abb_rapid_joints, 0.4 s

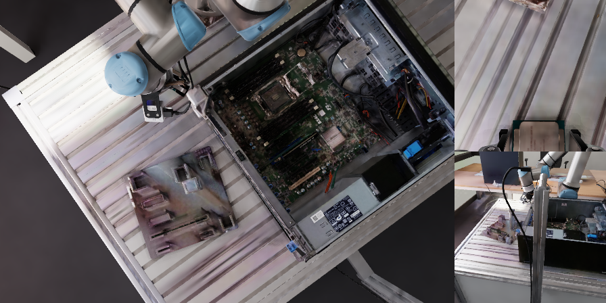R joints 4 -101 148 -123 -94 -17, 128 -209 16, -9 23 -97, 93 38 0, 58. Camera 417 -251 1092, -6 4 -100, 58 82 0
MoveAbsJ [4.1,-101.2,147.9,-122.6,-94.0,-17.3], vmax, fine, tool0;
g_MoveTo 58.2;

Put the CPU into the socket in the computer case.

MoveAbsJ [4.2,-100.5,148.2,-123.6,-94.1,-17.7], vmax, fine, tool0;
g_MoveTo 53.7;
